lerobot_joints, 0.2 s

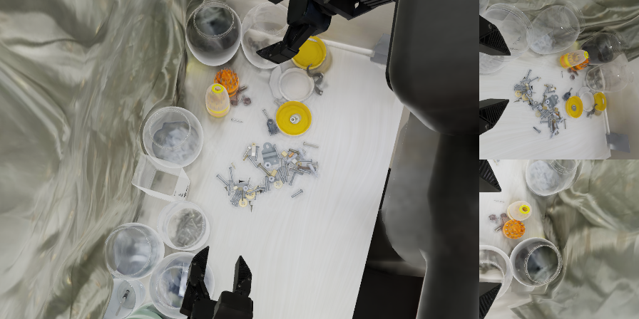R joints 38 -9 -3 -158 -1 79 8, 267 -240 268, 56 5 -83, 14 -99 3, 103. L joints 35 25 13 -113 -18 -19 -72, 212 181 222, 15 -72 -68, -98 -2 -20, 56. Camera 183 169 1049, 6 -20 -98, -96 -29 0
{"right_j1.pos": 38.0, "right_j2.pos": -8.6, "right_j3.pos": -3.3, "right_j4.pos": -157.7, "right_j5.pos": -1.2, "right_j6.pos": 78.5, "right_j7.pos": 7.7, "right_grip.pos": 100, "left_j1.pos": 35.4, "left_j2.pos": 24.5, "left_j3.pos": 13.4, "left_j4.pos": -113.2, "left_j5.pos": -18.2, "left_j6.pos": -18.9, "left_j7.pos": -71.8, "left_grip.pos": 54}

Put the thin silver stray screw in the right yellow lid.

{"right_j1.pos": 38.0, "right_j2.pos": -8.6, "right_j3.pos": -3.3, "right_j4.pos": -157.7, "right_j5.pos": -1.2, "right_j6.pos": 78.5, "right_j7.pos": 7.7, "right_grip.pos": 100, "left_j1.pos": 35.7, "left_j2.pos": 24.7, "left_j3.pos": 12.8, "left_j4.pos": -111.4, "left_j5.pos": -17.2, "left_j6.pos": -21.5, "left_j7.pos": -71.5, "left_grip.pos": 54}
